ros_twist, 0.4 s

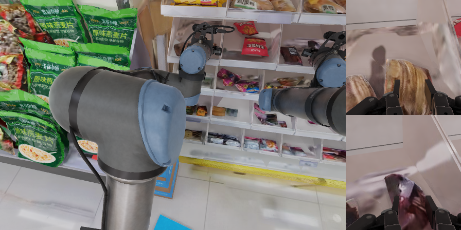R 783 -467 27, 84 -31 -44, -34 -94 0, 35. L 790 -24 33, 85 -16 -51, -18 -98 0, 34. Camera 79 -2 609, 52 12 -84, 12 -99 -6

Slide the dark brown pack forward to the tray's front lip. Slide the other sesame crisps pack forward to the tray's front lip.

right_twist: {linear: {x: -0.044, y: 0.002, z: 0.001}, angular: {x: 0.02, y: 0.05, z: 0.00}}
right_gripper: {position: 0.035}
left_twist: {linear: {x: -0.049, y: -0.007, z: 0.000}, angular: {x: 0.01, y: 0.14, z: 0.04}}
left_gripper: {position: 0.035}
